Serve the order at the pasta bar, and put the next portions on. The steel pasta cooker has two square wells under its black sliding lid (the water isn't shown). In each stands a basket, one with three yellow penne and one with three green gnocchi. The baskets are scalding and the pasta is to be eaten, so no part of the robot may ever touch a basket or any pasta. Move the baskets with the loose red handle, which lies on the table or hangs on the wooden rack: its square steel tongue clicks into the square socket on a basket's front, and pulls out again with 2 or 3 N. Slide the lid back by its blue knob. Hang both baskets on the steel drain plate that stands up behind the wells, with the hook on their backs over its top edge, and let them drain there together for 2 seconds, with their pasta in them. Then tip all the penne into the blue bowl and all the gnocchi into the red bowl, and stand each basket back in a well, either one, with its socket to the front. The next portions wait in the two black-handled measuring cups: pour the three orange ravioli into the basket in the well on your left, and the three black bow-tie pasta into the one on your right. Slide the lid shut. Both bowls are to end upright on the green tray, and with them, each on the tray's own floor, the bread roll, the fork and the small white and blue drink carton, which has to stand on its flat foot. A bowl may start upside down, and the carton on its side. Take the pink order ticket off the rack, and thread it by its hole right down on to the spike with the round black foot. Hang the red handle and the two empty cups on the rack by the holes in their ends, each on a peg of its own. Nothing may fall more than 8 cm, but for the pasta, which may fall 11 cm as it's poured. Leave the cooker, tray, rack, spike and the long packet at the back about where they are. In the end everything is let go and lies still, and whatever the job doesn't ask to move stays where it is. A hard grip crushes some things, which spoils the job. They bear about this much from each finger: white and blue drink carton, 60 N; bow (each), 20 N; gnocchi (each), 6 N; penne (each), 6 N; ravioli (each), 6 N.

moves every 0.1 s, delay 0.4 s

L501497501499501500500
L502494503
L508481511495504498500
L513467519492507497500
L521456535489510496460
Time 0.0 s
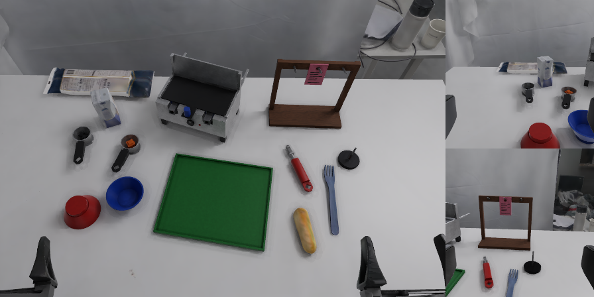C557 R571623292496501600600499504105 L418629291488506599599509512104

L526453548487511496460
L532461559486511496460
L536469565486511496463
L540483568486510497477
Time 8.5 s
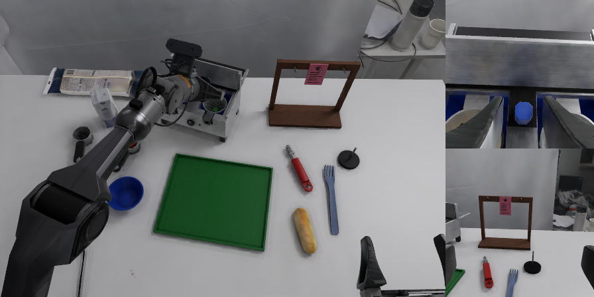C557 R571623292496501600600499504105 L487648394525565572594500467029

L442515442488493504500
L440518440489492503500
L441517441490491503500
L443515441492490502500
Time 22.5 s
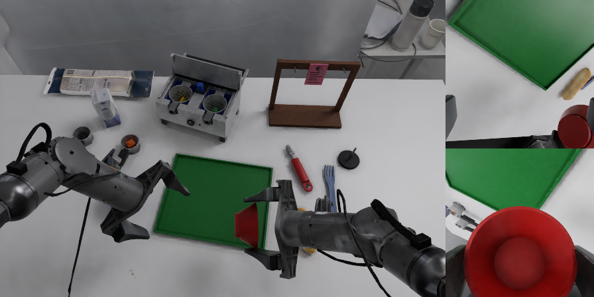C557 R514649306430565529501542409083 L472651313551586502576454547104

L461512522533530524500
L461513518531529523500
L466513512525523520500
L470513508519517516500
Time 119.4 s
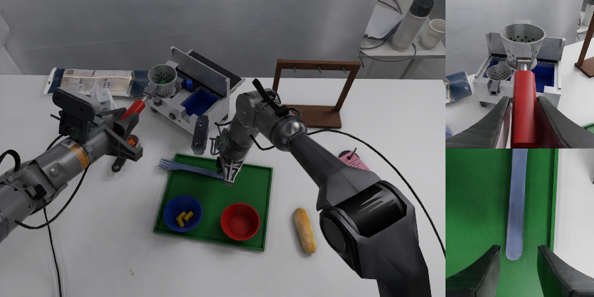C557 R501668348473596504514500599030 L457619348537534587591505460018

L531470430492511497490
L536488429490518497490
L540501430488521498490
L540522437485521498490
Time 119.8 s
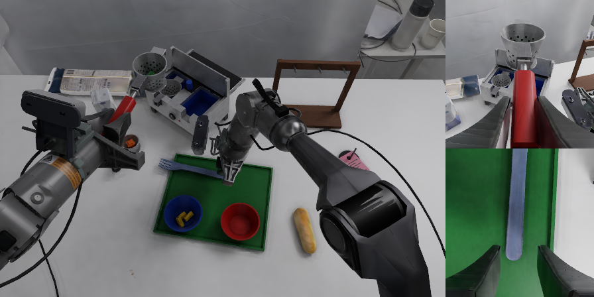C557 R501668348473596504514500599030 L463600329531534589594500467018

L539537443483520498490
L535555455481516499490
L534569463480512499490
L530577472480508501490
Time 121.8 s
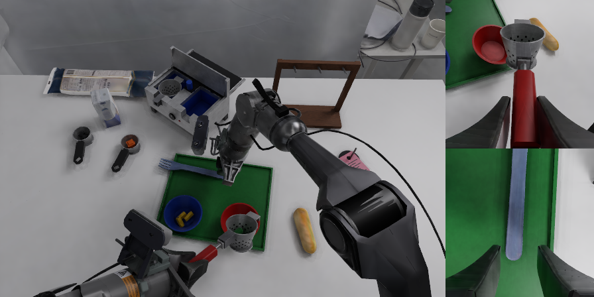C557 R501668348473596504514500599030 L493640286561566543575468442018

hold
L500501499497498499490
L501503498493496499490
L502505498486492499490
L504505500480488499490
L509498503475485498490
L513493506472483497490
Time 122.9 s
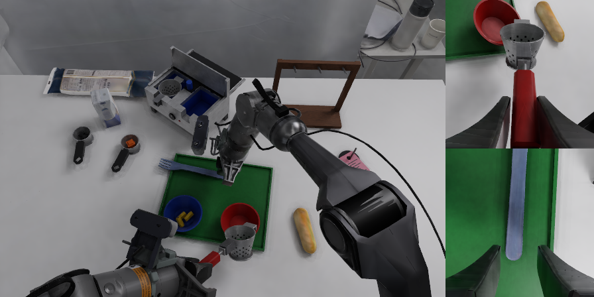C557 R501668348473596504514500599030 L496642286556576533582453467018

L506487514476487491490
L504488513478488490490
L503489511480489490490
L502489510481490489490
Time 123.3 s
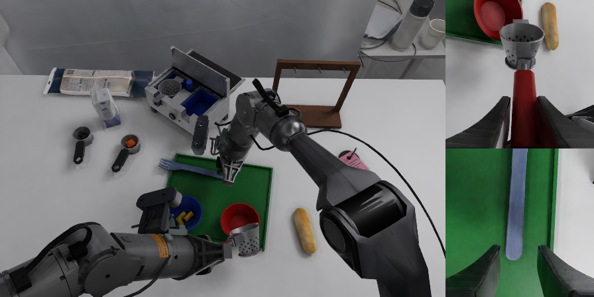C557 R501668348473596504514500599030 L500638291558579520581441501018

L500490510481490489490
L499491510482490488490
L499492509482491487490
L498492508483491486490
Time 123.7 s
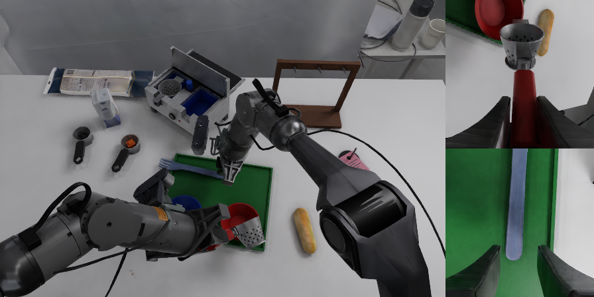C557 R501668348473596504514500599030 L501636296564576512571436528018

L496495507483491486490
L495497505483491486490
L493501503483492486490
L492503502484492486490
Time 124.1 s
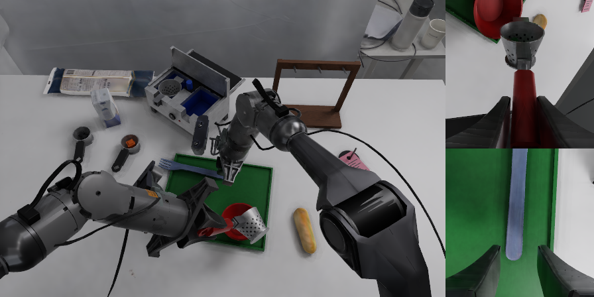C557 R501668348473596504514500599030 L500634301572569508557434549018

L492504500486494488490
L492503499488495489490
L495500497491498492490
L499497495494500493490
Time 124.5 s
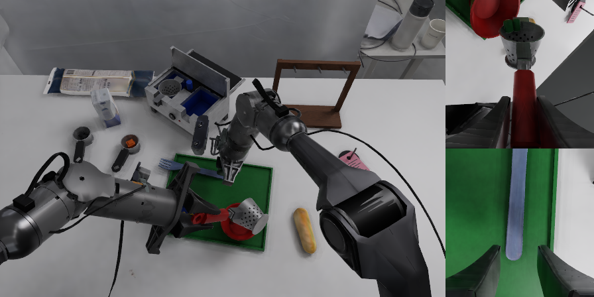C557 R501668348473596504514500599030 L497635305580559509539437567018

L501496493496502495490
L502495493497502496490
L502495493498503496490
L502495493498503497490
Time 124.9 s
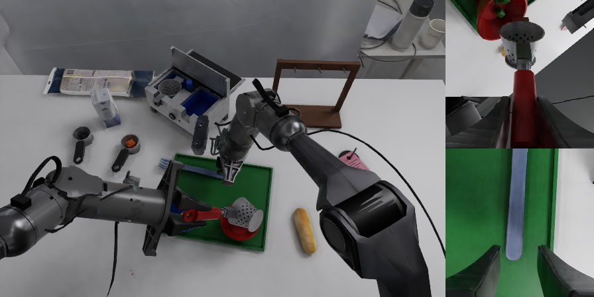C557 R501668348473596504514500599030 L494637307583554510530441575018

L502496494498502497490
L501498496
L500499498
hold
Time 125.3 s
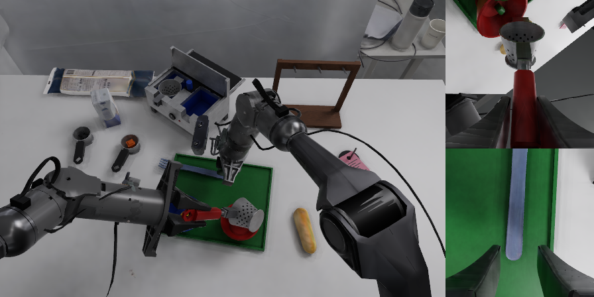C557 R501668348473596504514500599030 L495637306585553509529441575018

hold
hold
R503497503501504500500 L498504497502503505490
R506495506502507501500 L495509495504505511490
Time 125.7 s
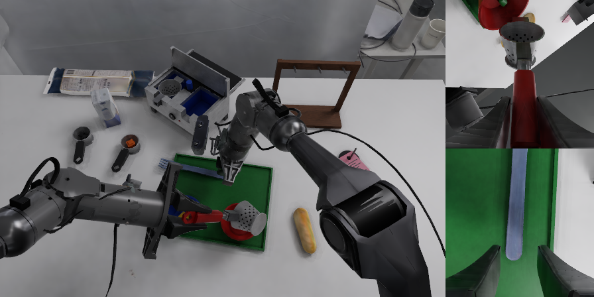C557 R501668348473596504514500599030 L495636305585551507529441576018

R522485513505515502500 L498505492513511519490
R536476519508522503500 L502497492523516524490
R555465522511529503500 L508483497536519526490
R568459521513534504500 L511473501544521525490
R575458513514536505500 L506467514551516521490
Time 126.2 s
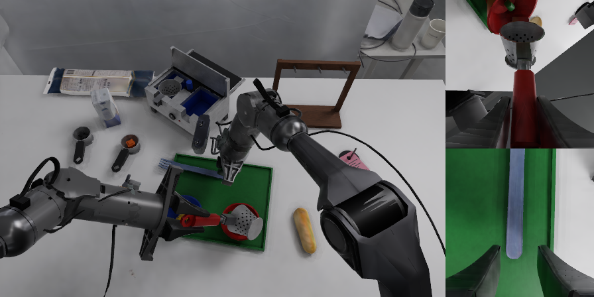C557 R503667348473596506520500598030 L494639303581559504539442572018

R578458507515536506500 L500464527554510515490
R578460498516536507500 L489465543557505511490
R578462492516536507500 L482465554558502509490
R577465484518536508500 L476471559558503510490
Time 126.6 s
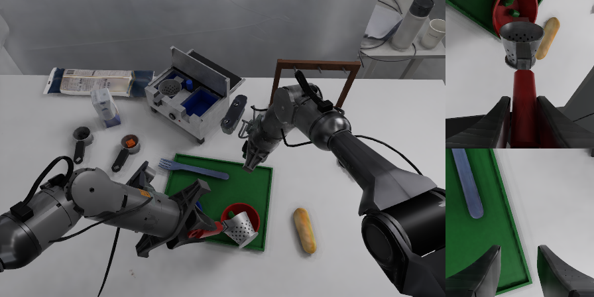C557 R524655354476593526554491584030 L496635299562577512572438532018

R576467477519536509500 L475474559557505511490
R573471468520535510500 L476479559555510513490
R570473462521535511500 L475483558553513516490
R565480452522533511500 L475494559545517517490
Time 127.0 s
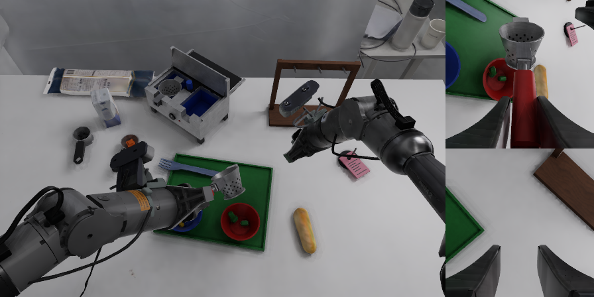C557 R550643351485586549584485552030 L490628313552568552582444490018

R560485445522532511500 L475506557536520517490
R547494445520527509500 L473519555524519512490
R537500449517523507500 L471526553516517509490
R523501466512515504500 L483522548511514504490
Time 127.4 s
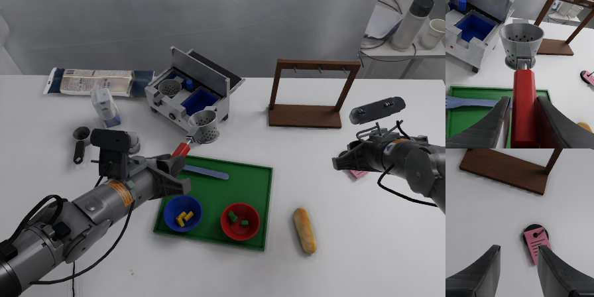C557 R575635338501573568599489511030 L477628334547543577588476460018

R513499480509509502500 L496514542509513502490
R506497493506504501500 L512504531507510500490
R502496498505502500500 L521499523506508498490
R501496501503500499500 L521493513505506498490
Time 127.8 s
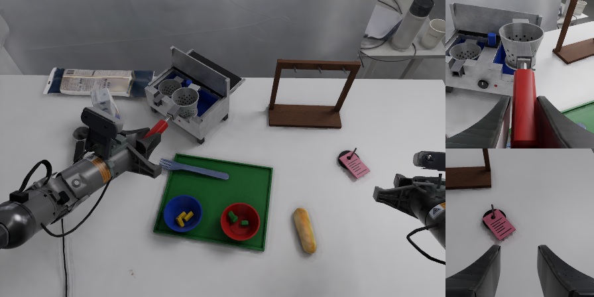C557 R589635320516561577598499481030 L463641353551538577584497446018

R500497501 L519490507505506497490
R500497502 L516489503504505497490
R500497502 L513489501504504497490
R500497501 L512488500504504497490
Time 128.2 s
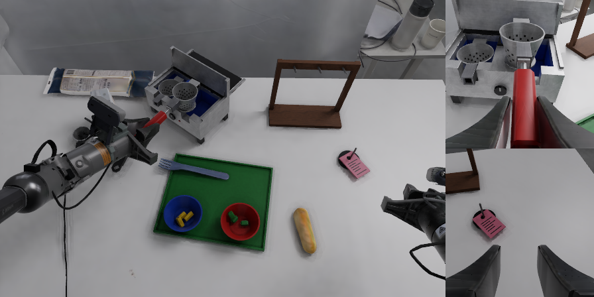C557 R591635318518559579597501477030 L464646362555537575581500441018

L512488500504504497490
L511489499503504496490
L511489499503504496490
L510490500503503497490
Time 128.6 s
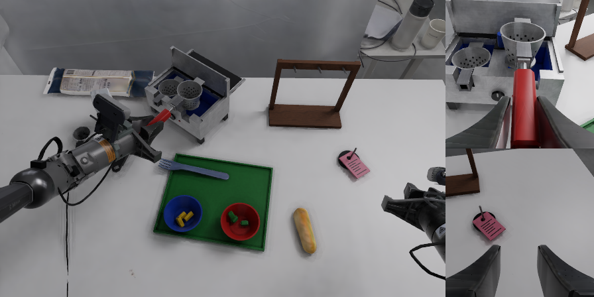C557 R591635318518557580597500477030 L465646363555537575580501440018

L507492500502503498490
L504495500
L501498500
hold
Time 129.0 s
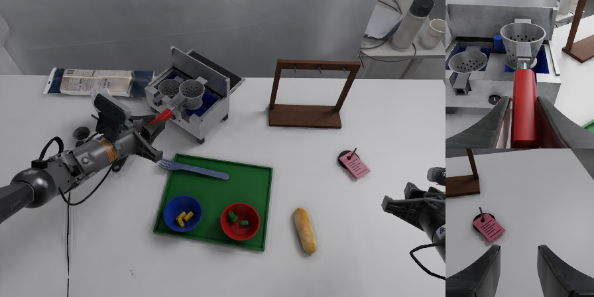C557 R591634318519557580597500478030 L467645363557534574579501439018

hold
hold
hold
L499501501
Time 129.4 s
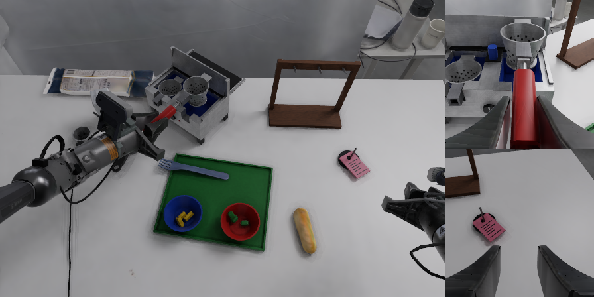C557 R591634318519557580597500477030 L469643363559533574578501437018

L500504501500499500490
L500506501
L500510502
L501514501501499500490
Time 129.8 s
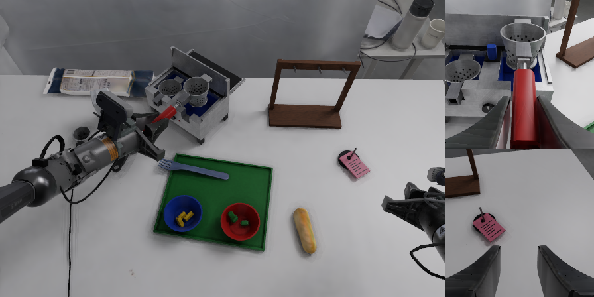C557 R591634318519557580597500477030 L469644363559533573578500437018

L501519500
L501523499
L501526497
L501527497
